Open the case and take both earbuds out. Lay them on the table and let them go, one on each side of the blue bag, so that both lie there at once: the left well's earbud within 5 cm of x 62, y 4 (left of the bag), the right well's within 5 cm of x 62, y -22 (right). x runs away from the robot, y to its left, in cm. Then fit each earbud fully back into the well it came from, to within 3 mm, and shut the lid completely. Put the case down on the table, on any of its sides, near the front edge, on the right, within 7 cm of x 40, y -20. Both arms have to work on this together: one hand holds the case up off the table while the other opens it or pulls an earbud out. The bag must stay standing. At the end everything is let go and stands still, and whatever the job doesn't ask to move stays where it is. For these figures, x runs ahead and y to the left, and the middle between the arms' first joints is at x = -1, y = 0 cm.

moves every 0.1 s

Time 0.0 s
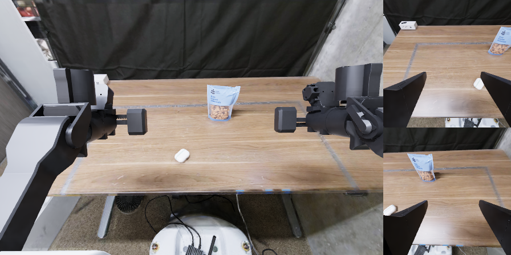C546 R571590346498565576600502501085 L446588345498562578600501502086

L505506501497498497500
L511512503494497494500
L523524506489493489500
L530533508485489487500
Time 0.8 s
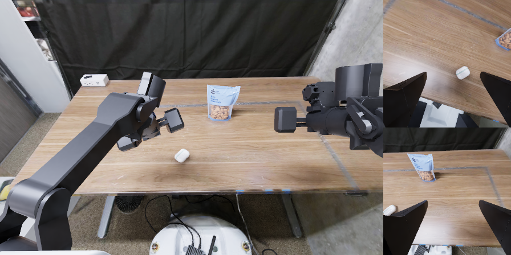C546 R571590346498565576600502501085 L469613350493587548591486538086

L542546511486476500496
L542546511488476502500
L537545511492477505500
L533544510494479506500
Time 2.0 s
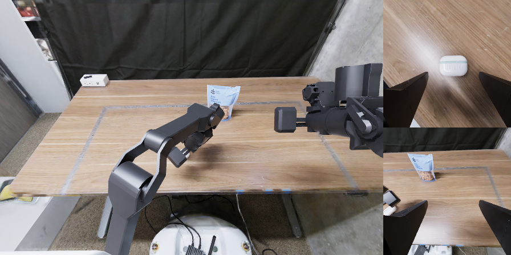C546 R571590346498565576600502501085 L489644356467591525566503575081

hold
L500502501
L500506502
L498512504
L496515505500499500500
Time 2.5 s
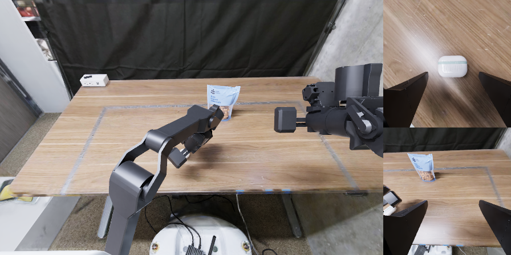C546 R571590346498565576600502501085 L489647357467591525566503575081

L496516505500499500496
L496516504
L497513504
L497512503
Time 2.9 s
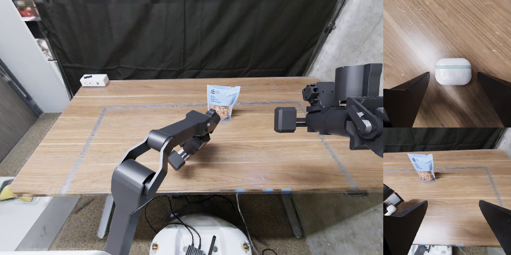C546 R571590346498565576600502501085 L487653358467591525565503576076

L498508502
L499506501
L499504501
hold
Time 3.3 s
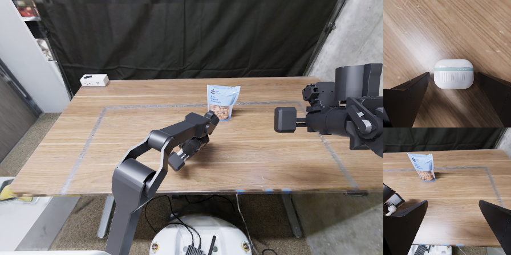C546 R571590346498565576600502501085 L486655359467591525565503576076

L500500501500500500460
L500499500500500500460
L500500500500500500460
L500500500500500500460
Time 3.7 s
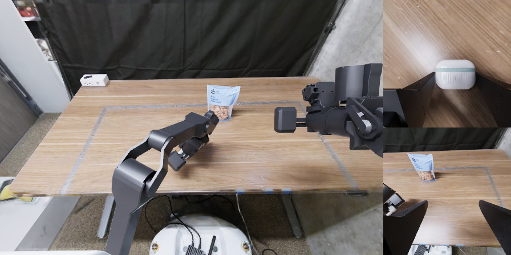C546 R571590346498565576600502501085 L486655359467591525565503576057

L500500500500500500460
L500500501500500500460
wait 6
L500496499
L500492498
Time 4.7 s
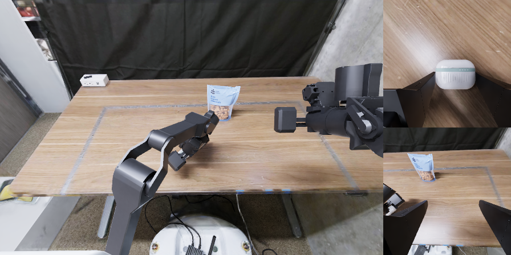C546 R571590346498565576600502501085 L486655358467591525565503576057

R497501499499497498500 L501486497501501499490
R494501499498495495500 L502482496501503498490
R488503498497489491492 L503481494503508495490
R483503498496485487492 L506481493505512493490
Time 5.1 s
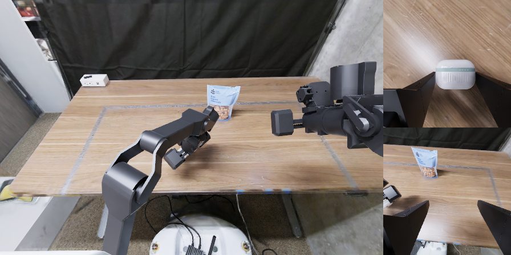C546 R568591346496567574599494511077 L487648357473592529571498571057

R478505497494479483489 L508484493507517492490
R475505497494476481500 L509486495509520492490
R474506496494474481487 L509488495511522492490
R473506496495474481500 L510489494512522493490
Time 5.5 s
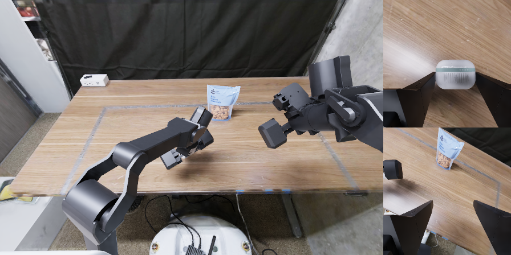C546 R557593344489575565585473545061 L491643354495589545586481547057

R473506496495473481486 L509488494514521494490
R473506496495472481500 L509487494515521495490
R474506496496472482486 L509488494517522497490
R474505497497472482500 L509488493518522498490
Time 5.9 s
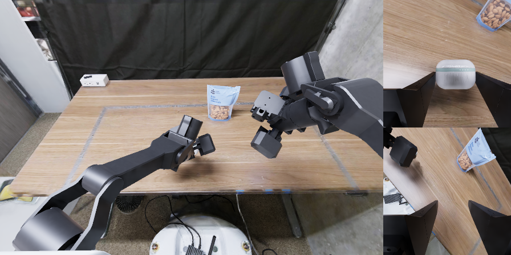C546 R547595343485583555553460575044 L495638352517577561594468514057

R474506496497472482486 L509487494520521499490
R474505496497471483500 L509487494521520500490
R474505496497470484487 L509488494522519501490
R474505496497470484500 L509487493523518502490
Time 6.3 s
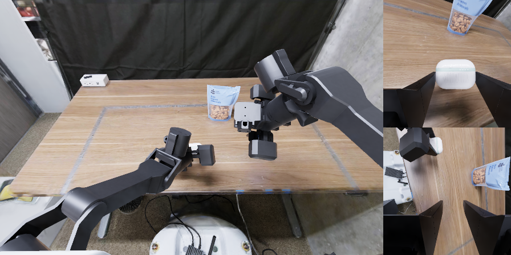C546 R536597341485588544509457590028 L499633350537557573592469478057

R474506496497471484486 L509486493525517503490
R473505496497471485500 L509487493526517504490
R474506497497470485487 L509487493527515505490
R474505496498469486500 L509487493528514505490
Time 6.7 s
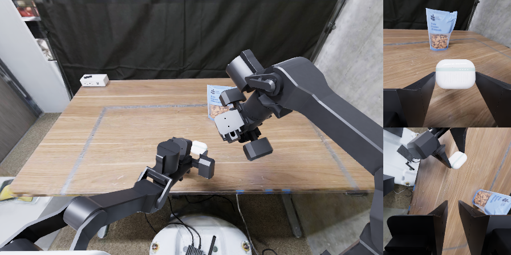C546 R526600339486593533463464586012 L502628348553531579585486449057

R474506496498471487490 L510486493529513506490
R473507497498472488500 L508487493530511507490
R472508498498478491500 L508489493527509506490
R472510498498484493505 L506490494524507505490
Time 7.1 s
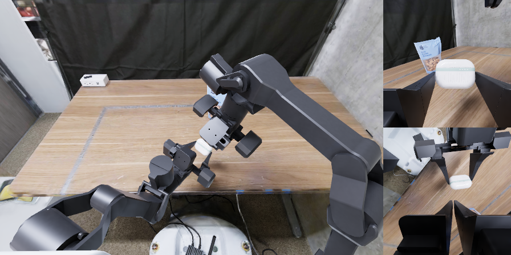C546 R515603338490596525431475568002 L506622346563505577576515437057

R475511499499491496496 L504493496517504504490
R477511499500496498500 L503495497512503503490
R484507500 L502498498506502501490
R489504501
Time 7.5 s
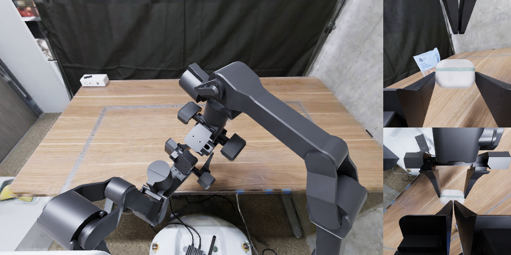C546 R507606337491597524426477564002 L507621345567495574572527436057

R495502501
hold
hold
hold
R500505501
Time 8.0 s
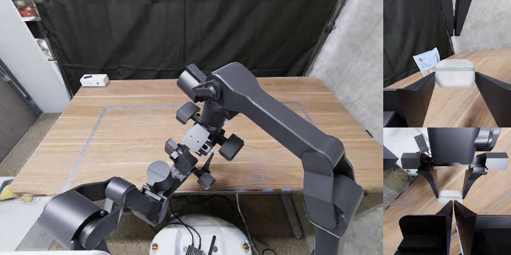C546 R506607338491597524426477564002 L507621345567496574572527436057

R500510502500501501498
R500517505501503501498
R500521506501503501498
R501518507
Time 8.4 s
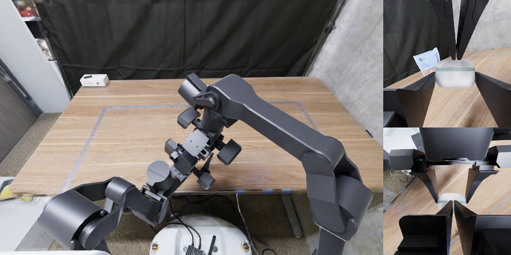C546 R506614339491596525428476566002 L507621345567495574572527436057

R501515506501502500498
R502509506
R503505506
R504501505
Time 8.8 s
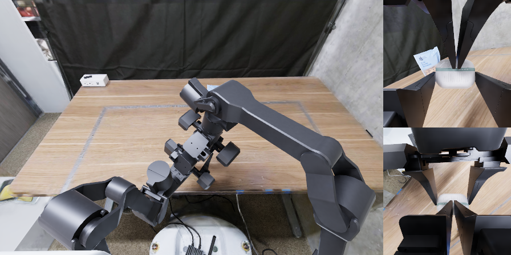C546 R506617341490596526430475566002 L507621345566496575573526437057

R507499505
R508497505
R508497507
R507499507 L500498500
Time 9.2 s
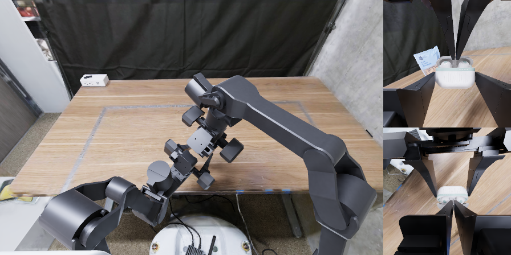C546 R509615343490596527430474566002 L507622345566497575573526437057

R506501507
R506500505
R505499503
R502497502499499500514
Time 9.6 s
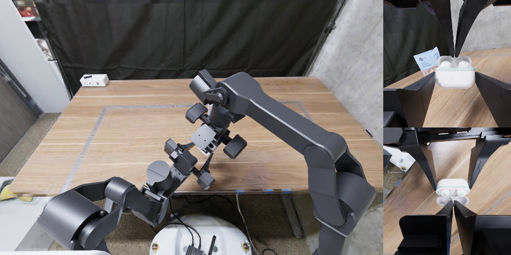C546 R511614345491596527430475567002 L507621345567495574573527437057

R498494501499499500506
R496493503500500500516 L500502500
R495495504500500500505
R495498504500500500517
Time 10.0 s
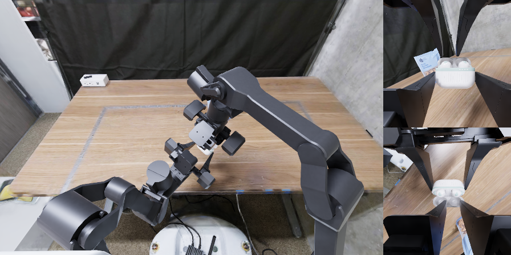C546 R510612346491596526429475566021 L507620345567495574573527437057

R496498503
R498499502 L500502499
hold
hold
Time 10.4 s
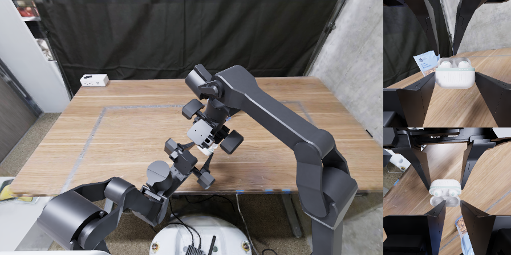C546 R509612347491596526429475566024 L507620345567495574573527437057

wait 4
R498503499
R497505499
R496508499
R495509499
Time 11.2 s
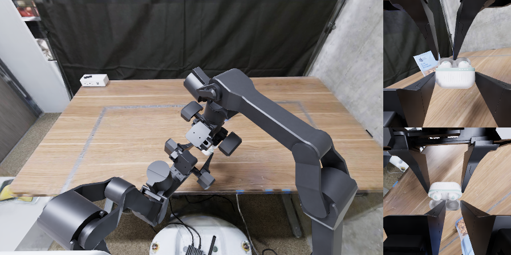C546 R508614347491596526429475566024 L507621345567495574573527437057

R497507499
R498505499
R499502500
hold
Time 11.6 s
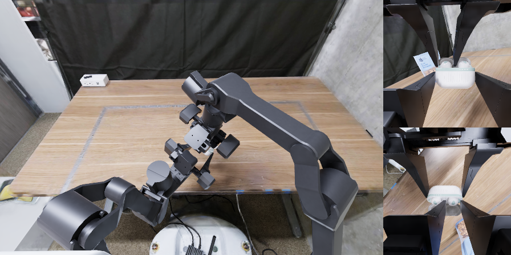C546 R507616347491596526429475566024 L507621345567495574573527437057

R500500501500500500495
R500500500500500500495
R500500500500500500494
R500500500500500500494
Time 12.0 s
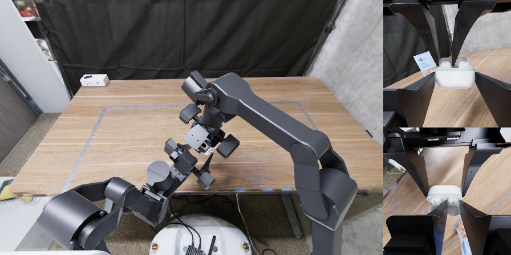C546 R507616347491596526429475566017 L507621345567496574573527437057

R500500500500500500495
R500500500500500500494
R500500500500500500495
R500500499500500500495
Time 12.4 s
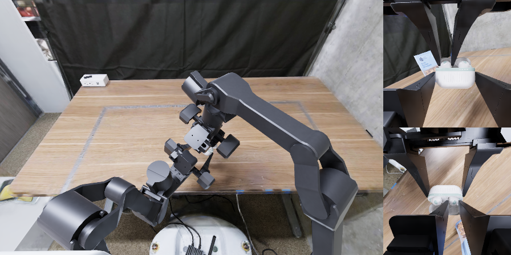C546 R507616346491596526429475566014 L507621345566496575573526437057

R500501500500500500495
R501498500500500500507
R503496501
R504490501
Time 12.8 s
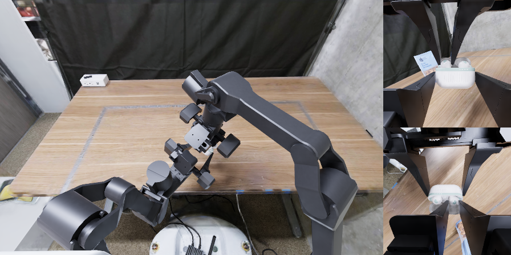C546 R507615347491596526429476566014 L507621345566495575573527437057

R507485502
R507485502
R506489501
R503495500
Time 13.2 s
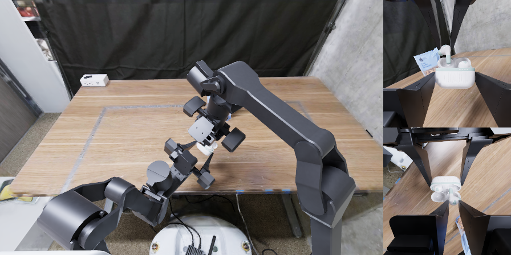C546 R510610347491596526430475567014 L507621345566495575573527437057

hold
hold
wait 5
R502497503501504502500
R503492504501507503500
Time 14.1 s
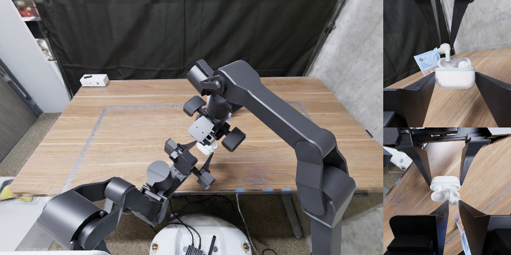C546 R510609348491596527431474568014 L507621345567495575573527437057

R501489512503515508500
R499488519504521511500
R495491528505525515500
R493493533506527517500
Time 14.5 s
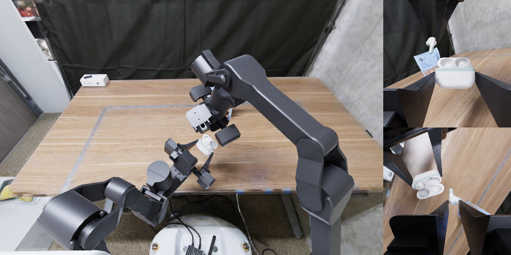C546 R509605356485592537459461582014 L507621345567495575573527437057

R491495535506528519500
R491495535505527520500
R491496535504526521500
R491496535504525521500
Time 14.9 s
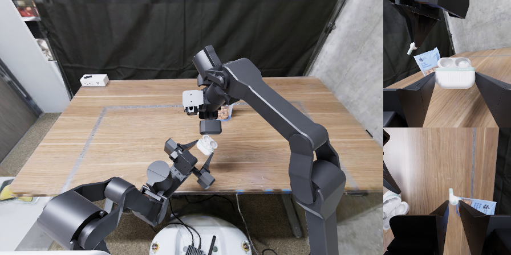C546 R505604371478583551505449586014 L507621345567495575573527437057

R491495535505524522500
R491495535504523523500
R493504533502522522500
R494514531500520520500
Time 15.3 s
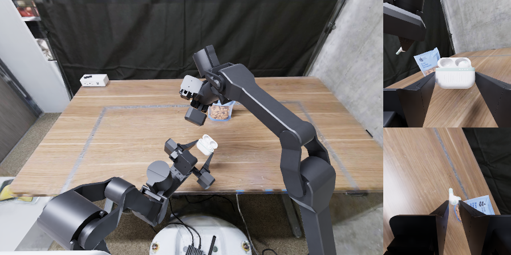C546 R502604385473573563546452575014 L507621345567495575573527437057

R498533527497518517500
R499548524494516514500
R501558521492514511500
R502560520492514510500
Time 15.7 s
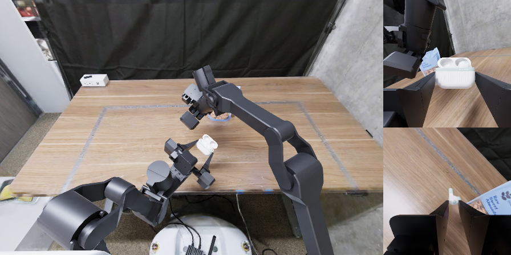C546 R502624394475573563569468564014 L507621345567495575573527437056

R503560520493514510500
R502560520493514510500
R501552518494512508500
R500545517495510506500
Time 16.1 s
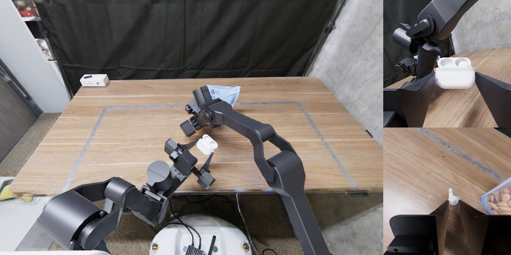C546 R503647401478576561583482552014 L507621345567495575573527437056

R499530513497505503500
R497519509
R498511505
R498508502
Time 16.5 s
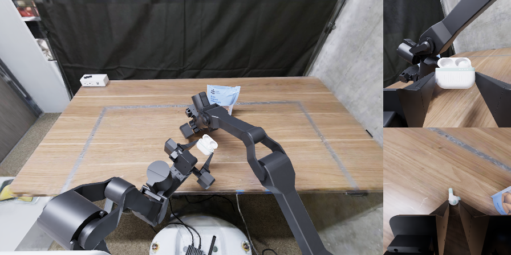C546 R503654404479577561585484550014 L507621345567495575573527437056

R500504501500501501514
R500504500
R500504499500500500509
R498504498
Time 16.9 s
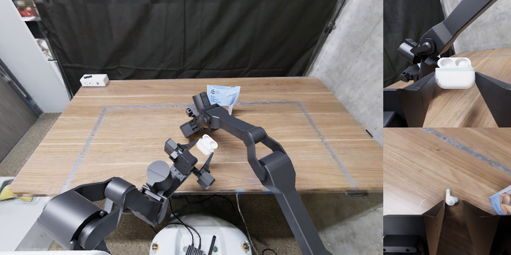C546 R503654405478576562586484549027 L507621345567495575573527437056

R500501497
R501498495
R503493491
R503485488
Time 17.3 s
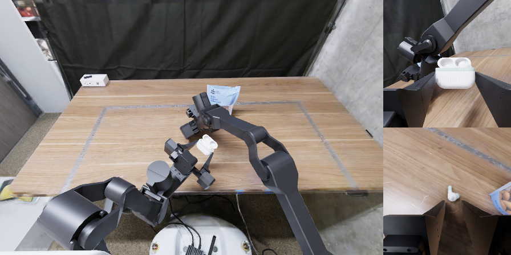C546 R504653402479576561586485549027 L507621345567495575573527437056

R503487490
R502489493
R502495496
R501499498
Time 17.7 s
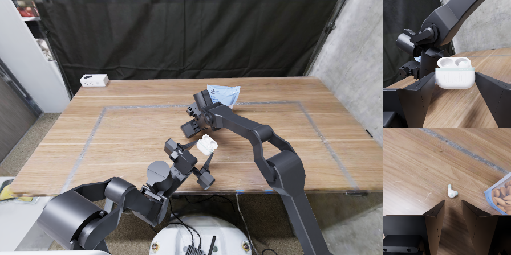C546 R504649400478576561585484550027 L507621345567495575573527437056

hold
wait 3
R501492498501498498500
R500484495502497497500
R501467490504494494500
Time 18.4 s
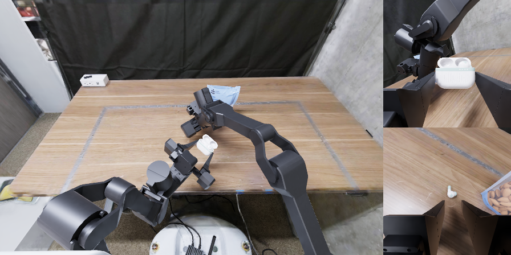C546 R504644399478576562583482552027 L507621345567495575573527437056

R502454487505491492500
R502442484507489490500
R503437484508489490500
R503435483508489489500
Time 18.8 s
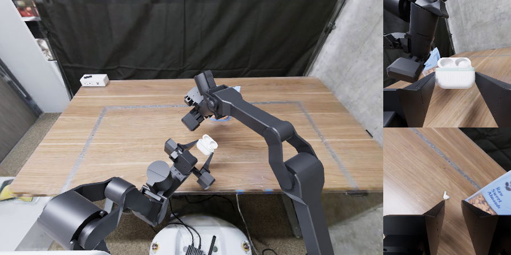C546 R505622393478573565571467562027 L507621345567495575573527437056

R503434482508488488500
R504443479507487487500
R504451478507486487500
R505472473502483483500
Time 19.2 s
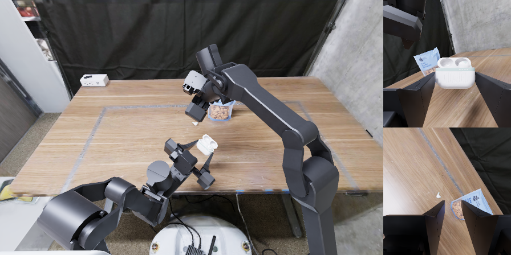C546 R506600385478571567551450570027 L507621345567495575573527437056

R507487468498481479500
R509503463495478477500
R510511461495476477500
R509516460494474477500
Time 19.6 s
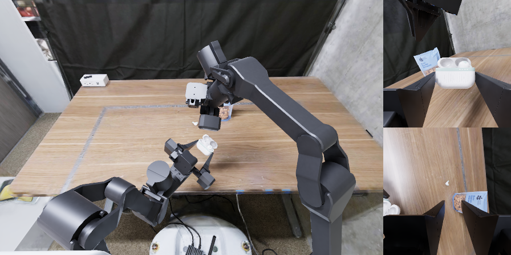C546 R509601370481581555510446583027 L507621345567495575573527437056

R509517460493473478500
R509515459493472479500
R510515460493472481500
R508516462493471482500
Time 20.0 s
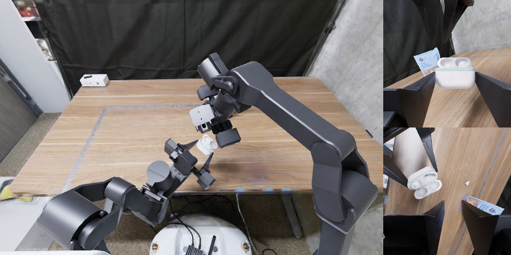C546 R513606354486591539463459583027 L507621345567495575573527437056

R507515463493471484500
R504515471494476487500
R502515479495481490500
R499512489497488494500
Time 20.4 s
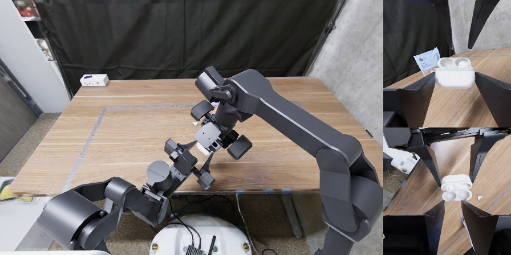C546 R514612343491596528433474569027 L507621345567495575573527437056

R497508495499492497500
R498504498500497499500
R500502499
hold
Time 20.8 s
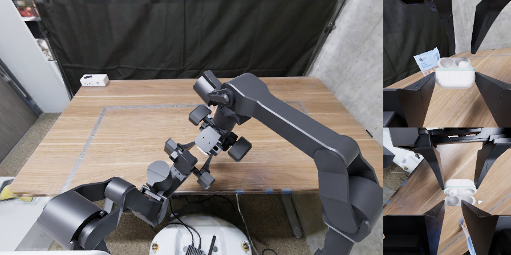C546 R514614342491596526430475566027 L507621345567495575573527437056

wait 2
R499501500
R498504500
R497507499
R496508499
R496508499
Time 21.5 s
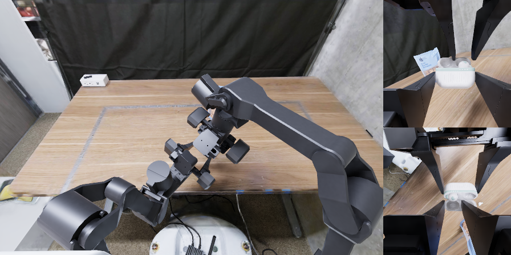C546 R512616342491596526429475566027 L507621345567495575573527437056

R496507499
R498505500
R499504500
R500502500
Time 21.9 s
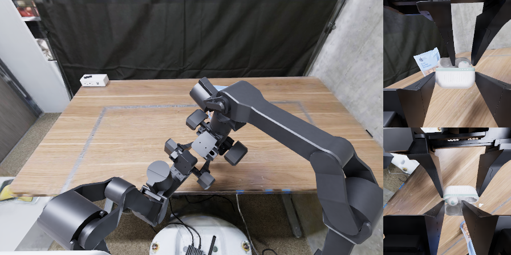C546 R512618342491596526430475566027 L507621345567495575573527437056

hold
R500500500500500501495
R500500501500500500495
R500500500500500500494
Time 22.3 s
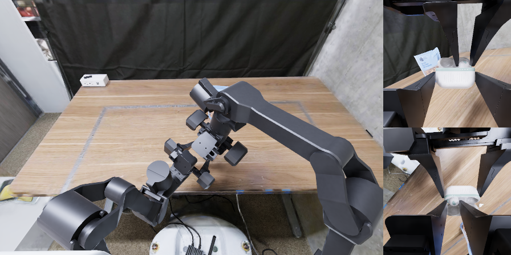C546 R512618342491596526430475566020 L507621345566496575573527437056

R500500501500500500494
R500501500500500500495
R500500500500500500494
R500501500500500500494
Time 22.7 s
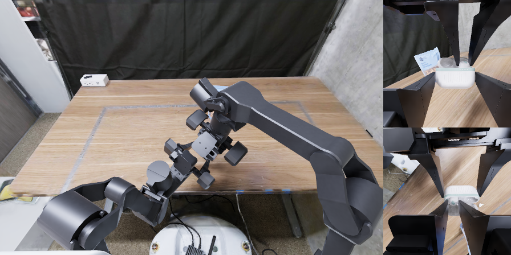C546 R512618342491596526430475566015 L507621345566496575573526437056

R499500500500500500495
R500501500500500500495
R499500500500500500507
hold
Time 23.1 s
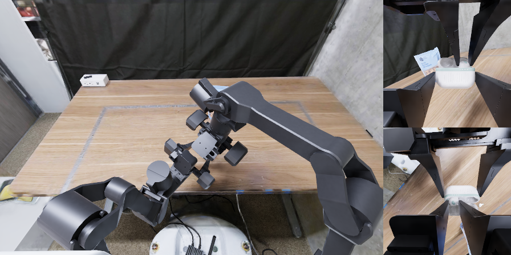C546 R512618342491596527430475566014 L507621345566496575573526437056

R501498501
R503496501
R506490502
R507485502
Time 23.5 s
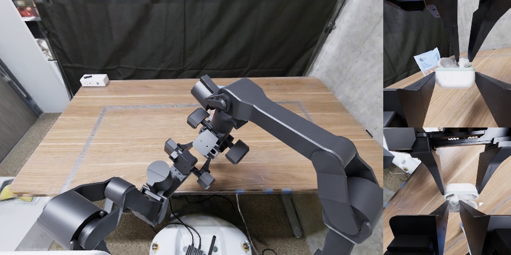C546 R513615342491596526430475567014 L507620345566495575573527437056

R506486501
R505489501
R503494500
R501498501
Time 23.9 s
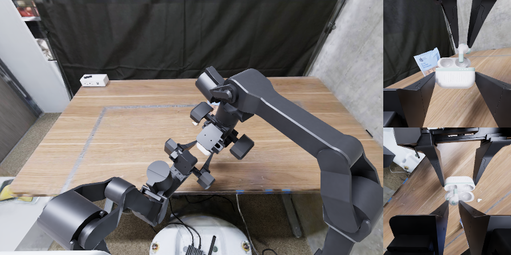C546 R515611343491596527430475567014 L507621345567495575573527437056

hold
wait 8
R503498501500504502500
R506494502500507503500
R513495509500516506500
